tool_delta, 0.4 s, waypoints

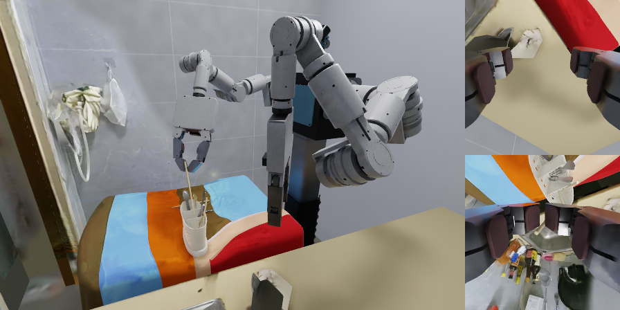R -167 344 768, -13 88 -47, 98 4 -19, 17. L 132 372 565, 5 100 6, 37 -7 93, 102. Camera 631, 0 34 94, 100 0 0

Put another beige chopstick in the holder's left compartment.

R524509549502500500499 L498498500500500500499
